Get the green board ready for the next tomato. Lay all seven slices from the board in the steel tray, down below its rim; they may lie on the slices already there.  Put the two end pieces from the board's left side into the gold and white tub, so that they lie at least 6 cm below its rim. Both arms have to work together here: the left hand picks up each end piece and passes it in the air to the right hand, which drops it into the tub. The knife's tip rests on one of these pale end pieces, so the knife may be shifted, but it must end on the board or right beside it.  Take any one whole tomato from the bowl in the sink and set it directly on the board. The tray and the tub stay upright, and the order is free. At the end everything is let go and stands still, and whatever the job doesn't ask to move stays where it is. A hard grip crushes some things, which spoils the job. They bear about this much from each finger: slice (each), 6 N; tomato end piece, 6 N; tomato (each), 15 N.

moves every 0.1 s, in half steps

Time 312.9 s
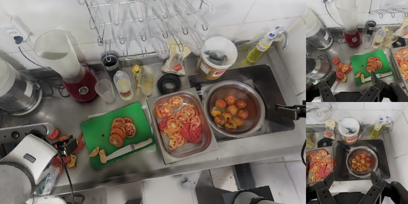C569 R610644304494587550599498515088e613600151 L428642275492586551599501514088e470601127

L500528500494492497485
L498556500491486494485
L498604500481474491485
L495638503476464488500
L493664507472458487500
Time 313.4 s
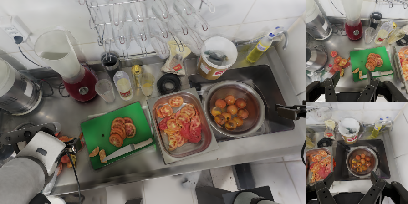C569 R610644304494587550599498515088e613600151 L429653274491590544597498524073e471598130

L490676508470454485500
L492680509469454482500
L492680509469452480500
L494680511469452480500
L494680513469452480500
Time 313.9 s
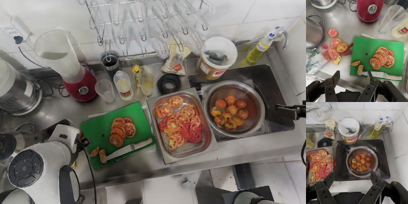C569 R610644304494587550599498515088e613600151 L428686273491597523586496551072e471581151

L496680513469454480500
L498678514469454480500
L497652518472460483500
L496628522476466484500
L498580524486478489500
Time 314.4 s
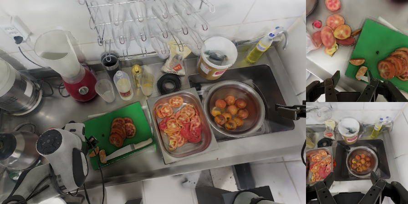C569 R610644304494587550599498515088e613600151 L427718272498600502569500573072e459571190

L498540522493486493500
L499510518498492498500
L500492514502494498500
L500488510
L501488506
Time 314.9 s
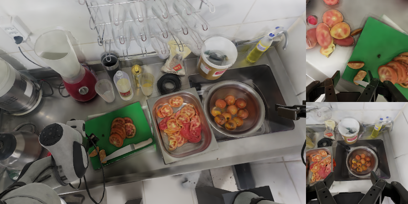C569 R610644304494587550599498515088e613600151 L427723275500600499566501575072e455572199

L501490504
L502492500
L500492498
L500494498
L501494496
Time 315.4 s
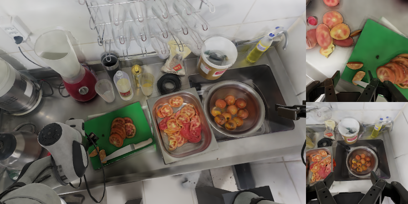C569 R610644304494587550599498515088e613600151 L427722276500600500565500576072e455572199

L501498494
L503500492
L503502492
L503502492
L501500494
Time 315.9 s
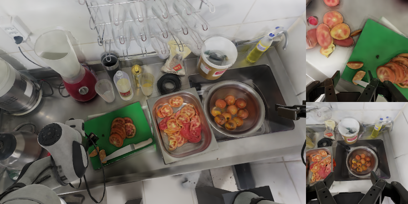C569 R610644304494587550599498515088e613600151 L427722275500600500565500576072e456572198

hold
hold
hold
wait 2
L500524502
L500548502
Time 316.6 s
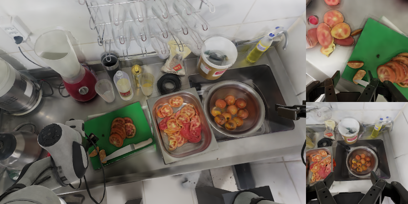C569 R610644304494587550599498515088e613600151 L427722274501600500565500576072e455572199

L499570504
L498590510
L496604511
L496610513
L494588513
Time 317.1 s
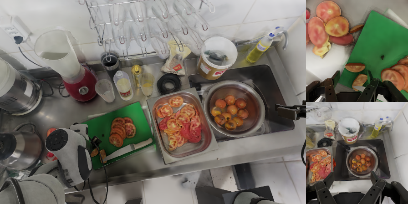C569 R610644304494587550599498515088e613600151 L428733273501600500565499576072e451574208

L493562515
L491538519
L488522522
L486516520
L487516516
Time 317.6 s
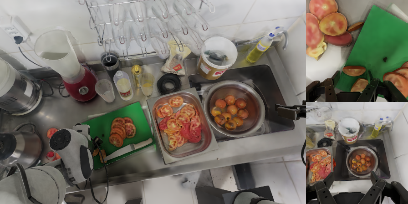C569 R610644304494587550599498515088e613600151 L428737274501600500565499576072e448576214

L490518512
L492518509
L497514506
L500508502
hold
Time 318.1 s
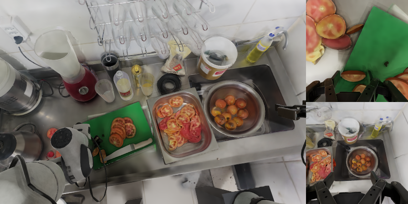C569 R610644304494587550599498515088e613600151 L427740275501600500565500576072e446577217

L500496500
L500492498
L500492498
L500492498
L500492498
L500492498
L500492498
L500492498
L501494496
L503494496
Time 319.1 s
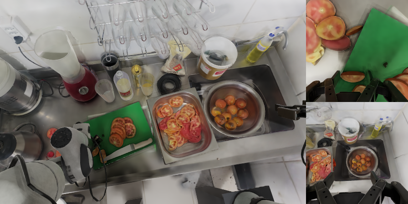C569 R610644304494587550599498515088e613600151 L427739276500600500565500576072e446577217

L503498492
L503500492
L503500492
L503500494
hold
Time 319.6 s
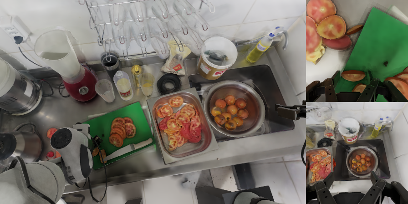C569 R610644304494587550599498515088e613600151 L427739275500600500565500576072e447577217

hold
hold
hold
L502500500500500500488
L502500500500500500488
L502500500500500500489
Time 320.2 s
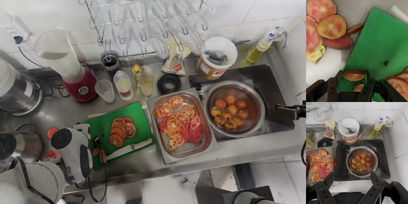C569 R610644304494587550599498515088e613600151 L427739275500600500565500576060e447577216

hold
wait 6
L500474500
L500450500
L502424502
L505406505
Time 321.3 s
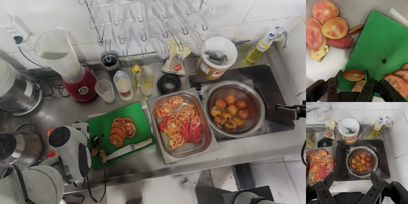C569 R610644304494587550599498515088e613600151 L427735275500600499565501576061e449575213

L517404507505508497500
L529412509509516493500
L542426513515538484500
L548436514520554477500
R474510500496498510460 L554446517525566474500
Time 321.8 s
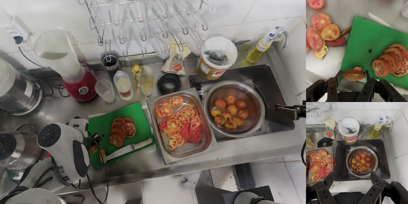C569 R610644304494587550599498515088e613600151 L432718277507600504578493562061e457572194

R448520497493494519460 L557450522527570472500
R399538495484490536460 L561450525527572472500
R363550493477486549471 L564450527527572472500
R337560492474482558487 L564448531527572472500
R326564494471482562495 L563446537529572471500
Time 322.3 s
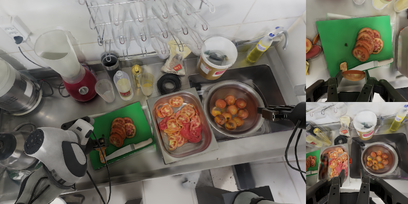C569 R590651301471587540595522521042e622597156 L444710278527596509594472518061e456571185

R324566498471482564500 L562446543529570471500
R324566498469482564500 L561446545529570471500
R326566498469482562500 L561448547533568471500
R328566499471480562500 L561450549535566472500
R331568501471480560500 L556456550546558471500
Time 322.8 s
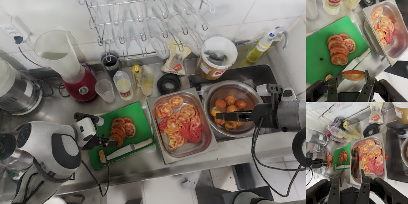C569 R557663299433572519574563524042e638587177 L458701282548587508585456469061e453572183

R333570502472482558500 L552460552554552471500
R335570504472482556500 L550464549560548470500
R334568508472482556500e442442744 L547464547562544470500
R335566514474482554500e362440732 L547464545562542470500
R336568522477482553500 L545468544564542470500
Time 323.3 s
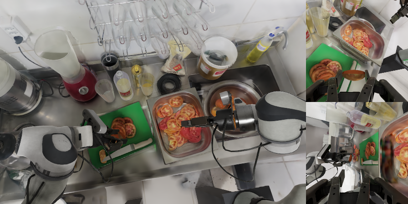C569 R528673294409541499541590516042e643579214 L469694286567572516561458433061e450572183

R355568528481486541500 L545472546564542472500
R386560539491490527500e166482588 L523488543546526482500
R392562536496490522500 L520494548544526483500
R412558527500490514500 L504502547530516491500
R416562518499490516500 L513498553537522486500
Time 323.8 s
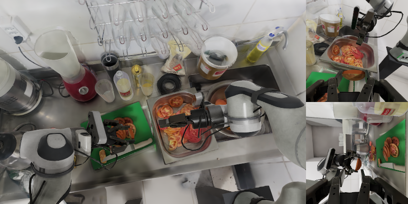C569 R504680295402513488512599505042e591576233 L480687287583553518535476409061e448572187

R419562512497490518500 L520496558546528482500
R443542512497492516500 L524496559548530480500
R471526515498496510500 L520504560548528482500
R491508519 L504518558532516489500
R499488518503504507500 L491524553519506497500
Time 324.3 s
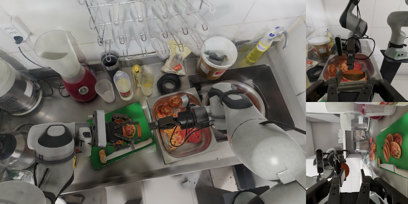C569 R496689295402508482508600503042e566587237 L488682290592537512514496401061e449572197

R500480514501504506500 L482528548510498502500
R500480512501504506500 L478522543508494501500
R499484508501504506500 L479520541508494501500
R499488504 L479520539506492501500
R500492500 L482522533504494503500
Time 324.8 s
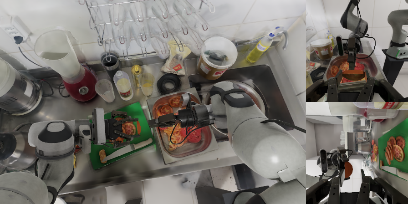C569 R496687297401506484505600503042e567587238 L487682293592536514515500401061e450573201

R499496496 L488524522
R501498496 L494520513
R501498496 L497514506
R501498496 L500504500
R503498496 L502498498
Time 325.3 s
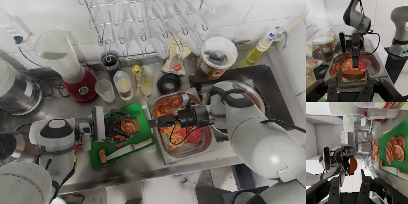C569 R495686297401505484505600504042e567587238 L485686296592538514516500401061e450574206

L503494496
L503492496
L503492496
L503492496
L503494496
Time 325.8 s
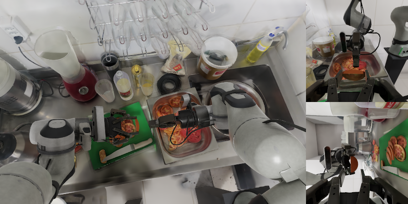C569 R496686297401504485504600503042e567587238 L485686296592538514515500401061e450574206

L503494496
L503494496
L501494496
L501498496
L501500494
L501502494
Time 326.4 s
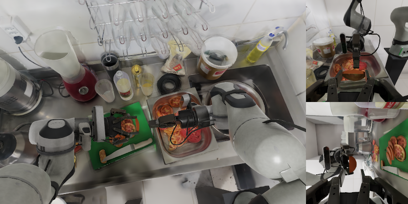C569 R496686297401505485504600503042e567587238 L485684296592537515516501401061e450573205

L501504496
hold
hold
hold
hold
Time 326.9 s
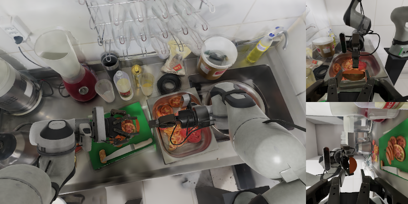C569 R496686297401505485504600503042e567587237 L486685295592538515516500401061e450573205

hold
R477502494
R457502489
R438504485502498500500
R428504481
R427504485
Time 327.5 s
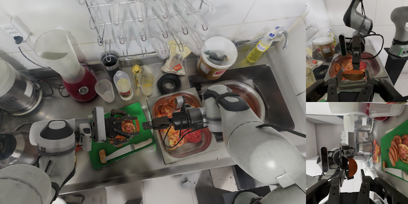C569 R488686294401504485503600504042e566587236 L486685295591538515516500401061e450573205

R433504488
R454506496
R473508501
R489508506
R497508508e493506505
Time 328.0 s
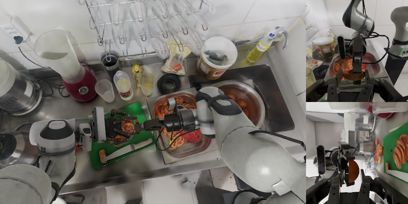C569 R481686293401504484503600506042e565587234 L486685295591538515516500401061e450573205

R497510508
R497508508
R497506506
R497506506
R497508504
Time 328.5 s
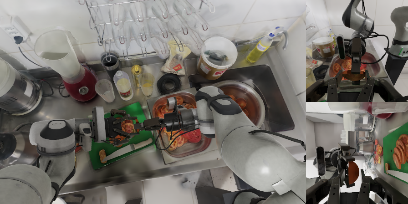C569 R481686293401504485504600505042e565587235 L486685295591538515516500401061e450573205

R498510502
R500510500
R500510500
R500506500
hold
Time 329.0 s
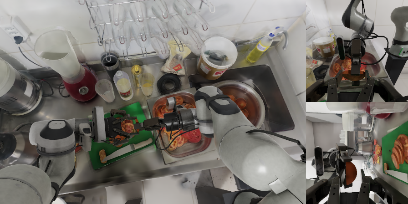C569 R481687294401505484505600504042e564588235 L485685295591538515516500401061e450573205

hold
R500496498
R500496498
R500496498
R500496498
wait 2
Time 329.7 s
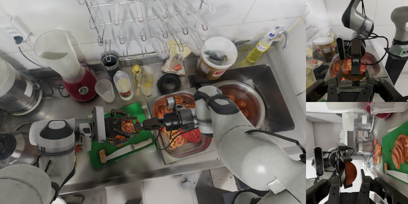C569 R481687294401505484504600504042e564588235 L485685295591538515516500401061e450573205

hold
hold
R502500500500500500483
R502500500500500500483
R502500500500500500484
hold
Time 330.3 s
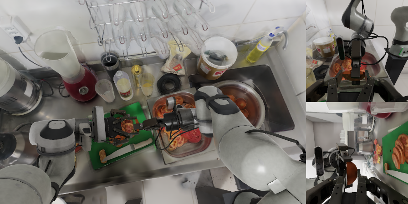C569 R481687294401505484504600504026e564588235 L485685295591538515516500401061e450573205

hold
hold
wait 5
L500500500500500500512
L500500500500500500512
L500500500500500500511
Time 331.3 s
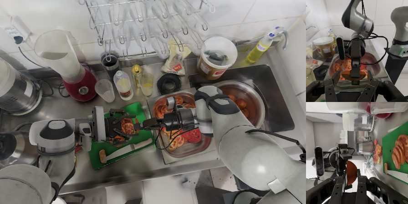C569 R481687294401505484504600504026e564588235 L485685295591538515516500401073e450573205

hold
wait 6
R529496507
R558492516498502500500
R604486534496504497500 L471500493498500500464
R637480550494506497500 L442498486498500502464
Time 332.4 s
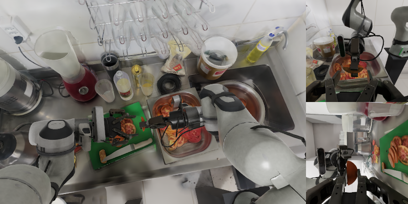C569 R489688297401506485506600504026e565588237 L484685295591538515516500401063e450573204

R654472569495506495500 L426504479482488513466
R659466580497508495500e580472542 L423508476466474522482
R646466594500506490500e578476542 L434512472454464531500
R634466604502506486500 L447512468451458536500
R617464620505504483500 L454514460449458536500
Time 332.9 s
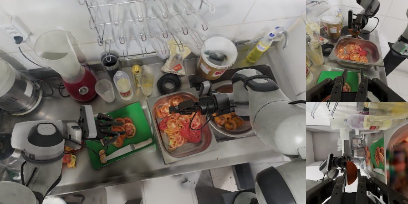C569 R519686314401514491514599502026e574586246 L470689293580557517535479409037e449572195

R607468630505504481500 L457518454449456538500
R601476633506502477500 L453526453449456538500
R602490637506500475500e512528559 L451534455449456538500
R604504640507500473500e506540570 L451542455449456538500
R607512642505500470500 L449550457449458538500
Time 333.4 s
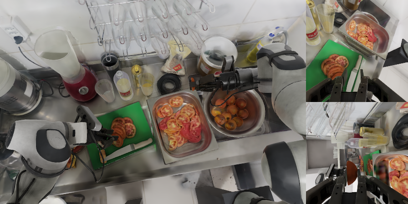C569 R541680340403526497526597504026e580589254 L460694287558581512565463434037e451572183

R605514642505498472500 L450554459455452537500
R603516642505498472500 L450558463461446538500
R601518643503498470500 L452562461467440537500
R603518644503498470500e533574593 L452562459469438537500
R598530639503498468500e539576590 L453564457469438537500
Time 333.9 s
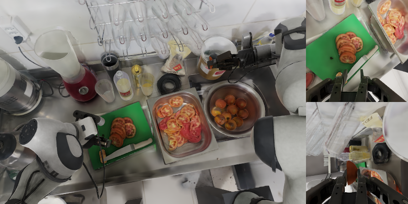C569 R563681366409541503541591506026e582599268 L450704282532594507592470474037e455571183

R594540636505498468500 L451566457469440537500
R580562623510500455500 L450570459469440537500
R568582611515502440500 L450578461467440537500
R545592593515504436500 L453578466468444531500
R529590578515504436500 L458578470471450527500
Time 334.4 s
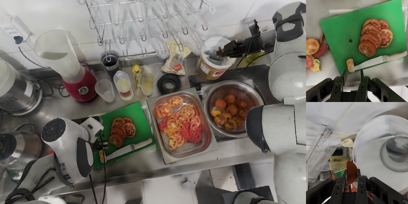C569 R578693385423563509564576510026e584609277 L440714275508600496598493517037e459571188

R513560551510502453500e464522500 L473560481481468517500
R509534530507500471500e478512498 L485540493488484508500
R507510517505500485500 L494524501493496503500
R512496514503500492500 L497514504
R512494512503500494500 L498510502
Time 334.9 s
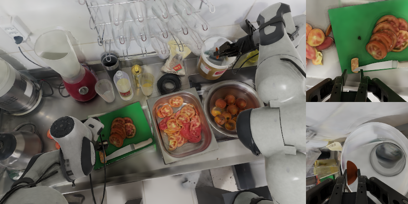C569 R579699389433573511574566511026e580611277 L438719273503600491596499528037e458572195

R510494512 L500510500
R504494511 L500510500
R501494506 L500510500
R497496504 L500508500
R498500500 L500504502
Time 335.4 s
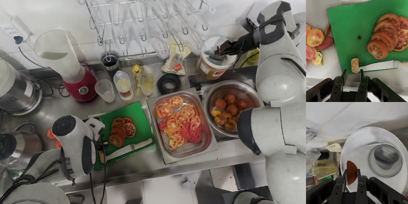C569 R580699390435575512576564512026e580611277 L438720273503599490596500527037e457572196

R498500500
hold
hold
hold
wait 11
R500500500500500500531 L501520494
